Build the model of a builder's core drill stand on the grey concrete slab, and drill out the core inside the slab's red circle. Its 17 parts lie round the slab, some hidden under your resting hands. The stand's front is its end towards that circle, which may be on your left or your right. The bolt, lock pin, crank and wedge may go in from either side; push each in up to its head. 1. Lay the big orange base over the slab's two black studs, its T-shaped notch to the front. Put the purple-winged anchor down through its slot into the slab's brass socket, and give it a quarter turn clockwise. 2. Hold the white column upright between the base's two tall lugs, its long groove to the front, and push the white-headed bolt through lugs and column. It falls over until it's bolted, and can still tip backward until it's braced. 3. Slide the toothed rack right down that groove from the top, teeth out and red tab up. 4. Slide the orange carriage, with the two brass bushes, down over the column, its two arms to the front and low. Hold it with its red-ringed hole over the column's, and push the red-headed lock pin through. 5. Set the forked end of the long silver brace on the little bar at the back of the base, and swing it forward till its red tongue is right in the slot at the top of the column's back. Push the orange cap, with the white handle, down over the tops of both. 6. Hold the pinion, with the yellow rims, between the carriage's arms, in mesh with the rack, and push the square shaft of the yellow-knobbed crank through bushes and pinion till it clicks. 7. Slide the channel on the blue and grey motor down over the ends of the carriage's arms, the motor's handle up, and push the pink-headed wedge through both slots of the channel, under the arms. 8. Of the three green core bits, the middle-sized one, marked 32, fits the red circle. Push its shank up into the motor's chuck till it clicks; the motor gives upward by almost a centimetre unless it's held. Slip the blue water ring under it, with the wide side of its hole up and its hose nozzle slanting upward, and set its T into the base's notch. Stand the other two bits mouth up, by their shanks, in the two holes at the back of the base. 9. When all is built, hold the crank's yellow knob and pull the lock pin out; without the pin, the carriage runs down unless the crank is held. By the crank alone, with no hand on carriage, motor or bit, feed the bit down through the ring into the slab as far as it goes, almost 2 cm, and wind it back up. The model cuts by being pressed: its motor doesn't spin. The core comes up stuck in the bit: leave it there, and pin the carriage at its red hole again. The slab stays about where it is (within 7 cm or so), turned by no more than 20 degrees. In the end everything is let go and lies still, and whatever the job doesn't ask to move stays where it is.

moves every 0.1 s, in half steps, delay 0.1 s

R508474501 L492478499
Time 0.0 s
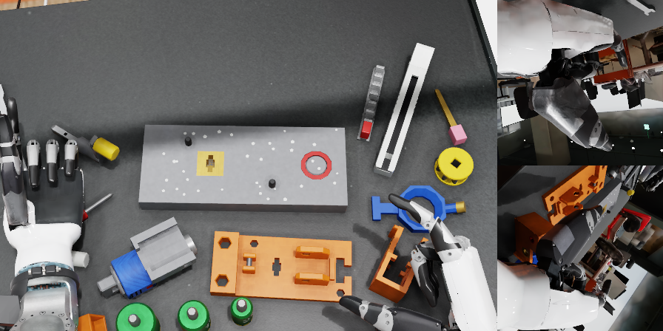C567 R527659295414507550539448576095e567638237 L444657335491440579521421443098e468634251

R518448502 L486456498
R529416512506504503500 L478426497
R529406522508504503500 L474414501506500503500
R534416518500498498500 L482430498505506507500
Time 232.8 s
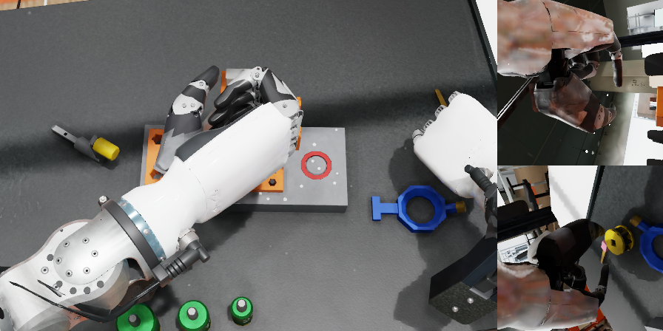C567 R559683326533585540428496569049e576625255 L501624328504514599400502504035e443596257

R502532500
R502532500
R502532500
R502532500
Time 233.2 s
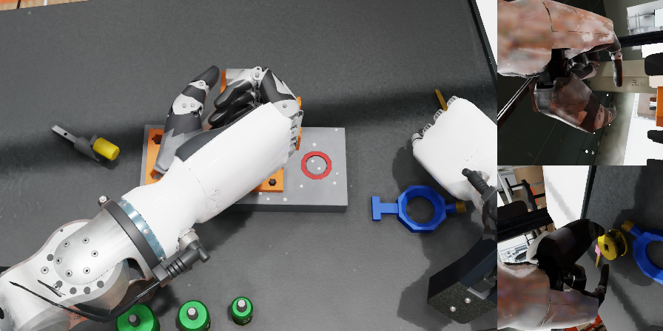C567 R560687327533586540428496569049e575626256 L501624328504514599400502504035e443596257

R500524498
R501516496
R497508496498498500496
R495506495
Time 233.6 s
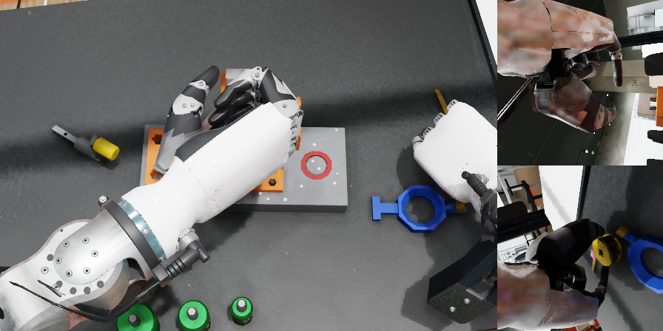C567 R561689328534585540428496570049e574627257 L501624328504514599400502504035e443596257

R495506495
R495506495
R495506495
R496504498
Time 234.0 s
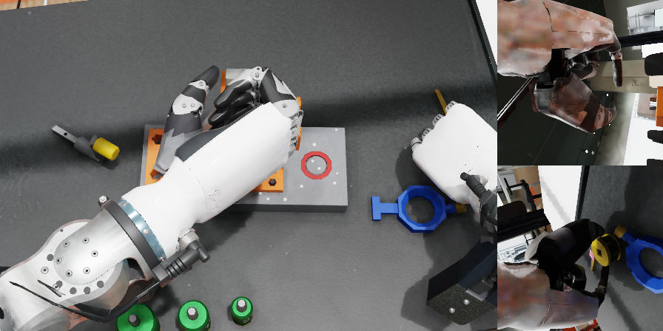C567 R560689327533586539428496569049e573627257 L501624328504514599400502504035e443596257

R498502498500500500460
R500502500500500500460
R500500500500500500467
R500500500500500500467
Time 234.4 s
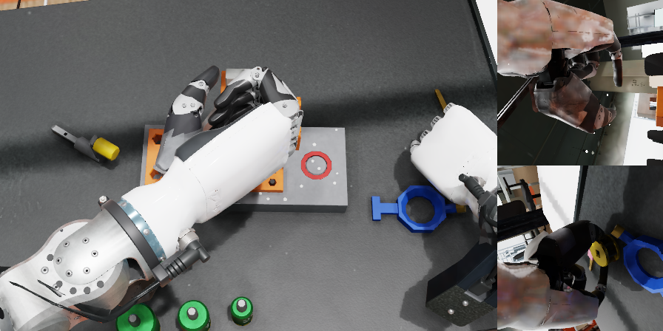C567 R560690327533586539428496569038e573627257 L501624328504514599400502504035e443596257

R500500500500500500467
R500482500
R500464500
R498450500
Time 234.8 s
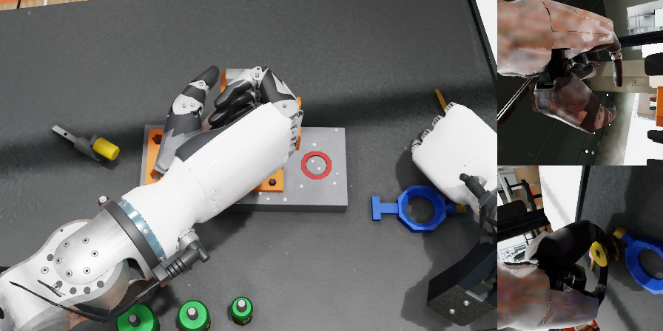C567 R561687327535585539427498569038e575626256 L501624328504514599400502504035e443596257

R496444501
R496460501
R496478501
R498492502
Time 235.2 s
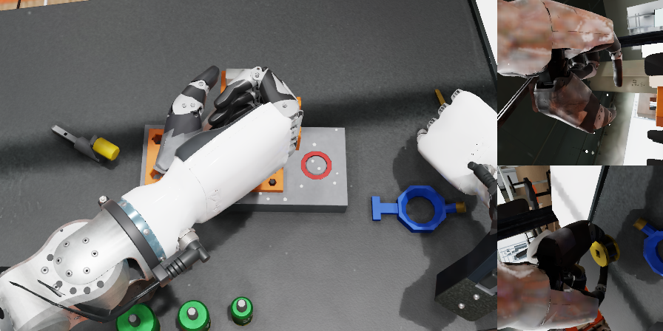C567 R560682327534585539427497568038e577624256 L501624328504514599400502504035e443596257

R502494502
R504494502
R502496502
hold
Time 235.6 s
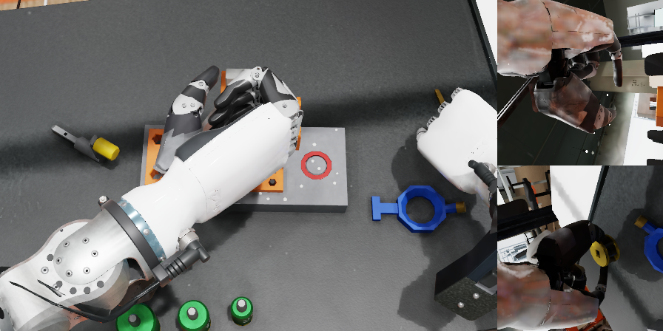C567 R560681327534586539427497569038e577624256 L501624328504514599400502504035e443596257

hold
hold
R494494497500500516490 L499500492492498487500
R489488495498500532490 L498502482483496474500
R479484491496500544490 L495508473475494462500
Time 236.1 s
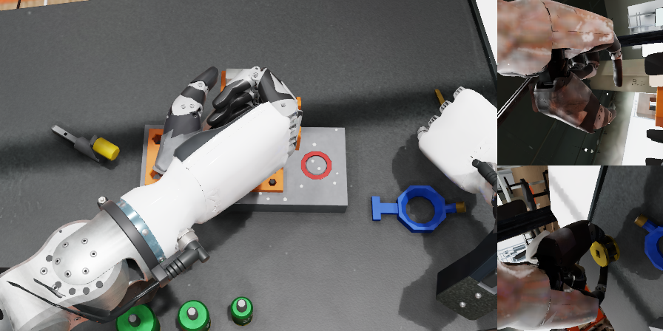C567 R559680326527588539428492569038e578624255 L500625327503518598400507502035e443596256

R471484488496500548490 L496508471475492459500
R466484484494500548490 L493508473475492459507
R464484483494500548490 L493512473477492459507
R462484481492500549490 L491514473477492459510
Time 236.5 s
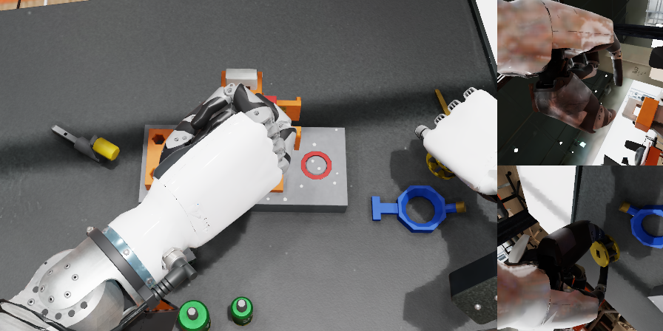C567 R553678324502593536432475569038e580623254 L498629323504534594405530493038e440599253

R462484479488500549490 L492514471477492457508
R461484477486502549490 L490514468479494457510
R461482477484504546490 L490514466479494457508
R458480479484506546490 L492516465481498455507
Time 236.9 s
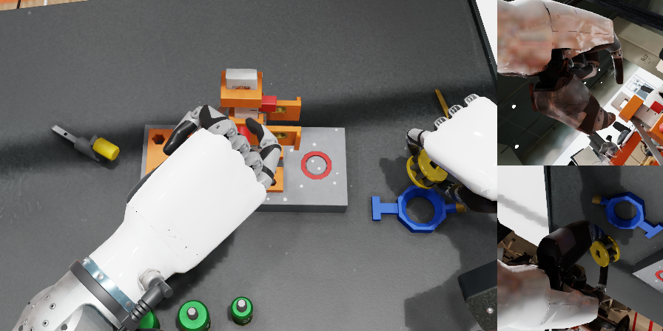C567 R546675320478593529442463572038e580623253 L495634317509546589415550483046e438602249

R458482479482506546490 L493516463484500454505
R459484477478508546490 L497520459486504454505
R459484477476508545490 L499520458488506454500
R461482477476510543490 L510524457490512454500
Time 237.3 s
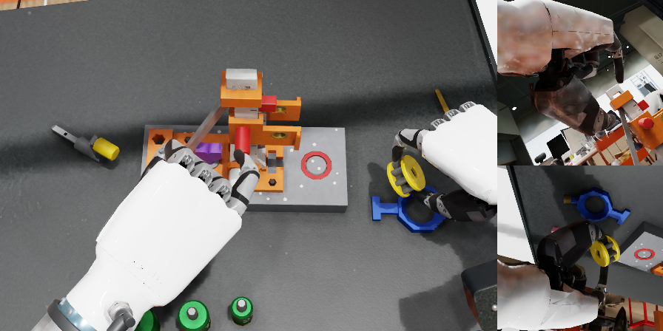C567 R539671316456588520455459580038e579625252 L493638311523550584431569477048e437607244

R460482479476512543490 L516530456490516454500
R462480479475514541490 L526534467493516461500
R460478483475514541490 L533538476494516469500
R462478485475514539490 L524526487496510481500
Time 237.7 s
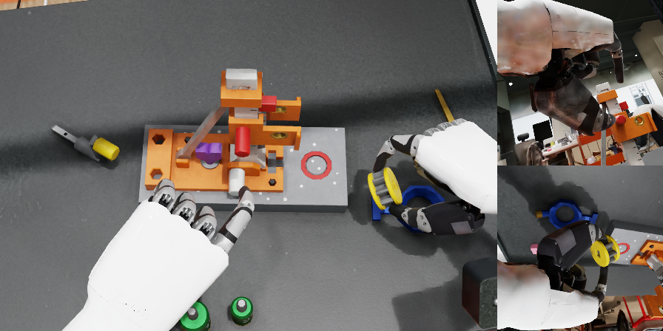C567 R533668312438578511471464588038e577628249 L497644306541546579448583479048e438612243

R462480485475516539490 L509514491497506492500
R464480483473518537490 L503504492
R464480485473518537490 L505502493
R461478487473518537490e479524471 L505502493
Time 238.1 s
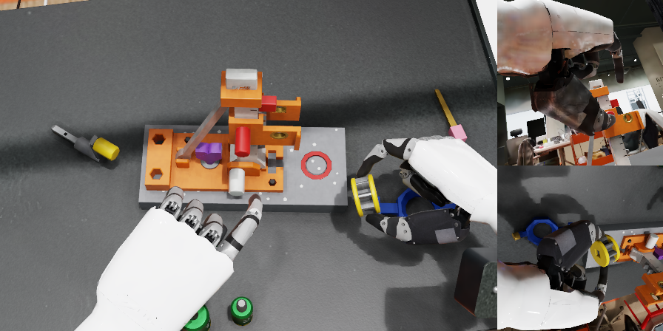C567 R527664310425565508487474596038e575631244 L497646305543545578449584480049e439614243

R461480487473518537490e475524473 L503502492
R463482487471518535490 L503500494
R465482488472518533490 L503500494
R461484487471516535490
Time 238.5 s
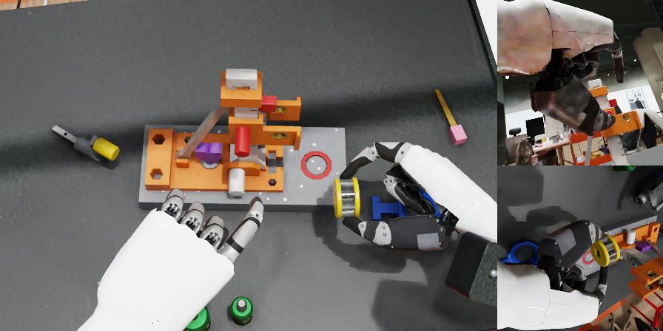C567 R522660309414550508503489599038e572635240 L498646305544545577450584479049e439614243

R460484485473516535490
R459484487473516535490
R457484487473518535490
R455484488473518535490
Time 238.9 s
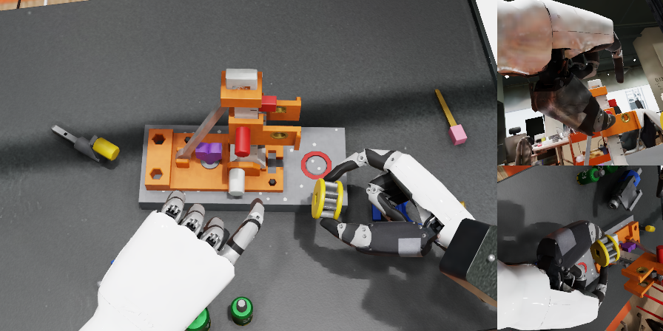C567 R517657309407534513516507598038e568637236 L498646304544545577450584479049e439614243

R451484486471516537490
R445484485473514537490
R442482483473512535490
R454486484483506524490
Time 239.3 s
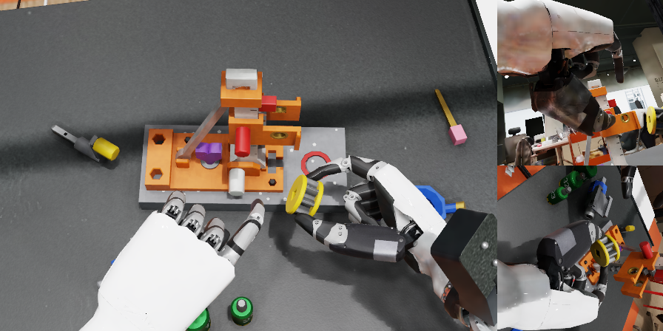C567 R512654309404517521525526593038e562640233 L498646304544545577450584479049e439614243

R454488480488498517490
R454488480493496511490
R452488478495496511490
R454488478495496511490
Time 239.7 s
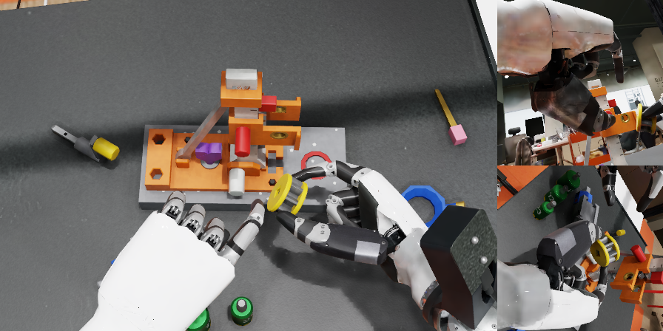C567 R508652309404512523526533591038e559641231 L498646304544545577450584479049e439614243

R458488481497496510490
R460488481497496510490
R460488481497494510490
R458488479497494510490
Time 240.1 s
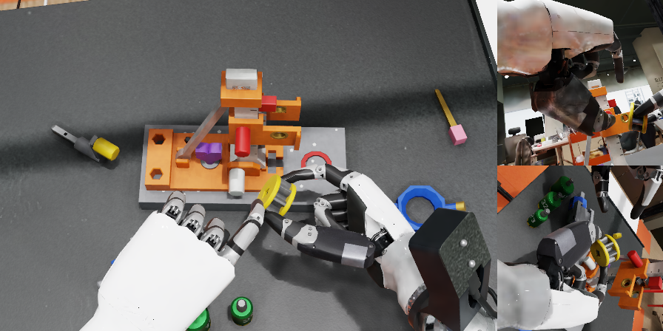C567 R506651308404510525527536589038e557641230 L498646304544545577450584479049e439614243

R462488481497494508490
R468488484499494506490
R472492484499492504490
R474492485501492504490
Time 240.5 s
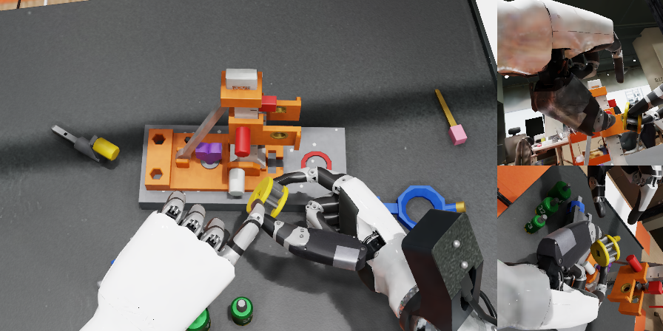C567 R504651308404509526527538588038e556641230 L498646304544545577450584479049e439614243

R474490485501492504490
R474490485501492504490
R479492487501494504490
R487496492
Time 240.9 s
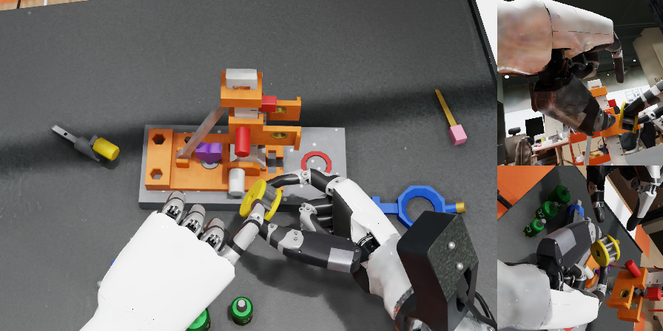C567 R502650306403507523524538589038e556641230 L498646304544545577450584479049e439614243

R494498497
hold
hold
hold
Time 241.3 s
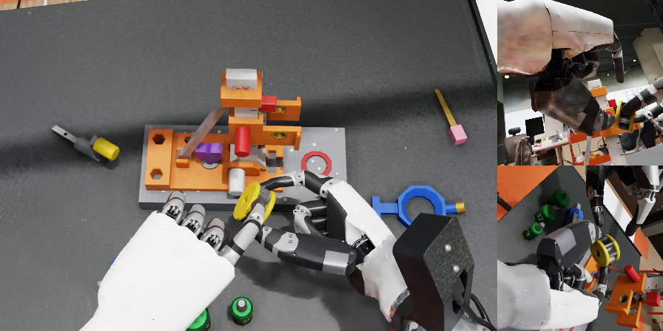C567 R501650306403507523524538590038e556641230 L498646304544545577450584479049e440615243

L505506509
L508512519
L509518523
L505518523
L504510517
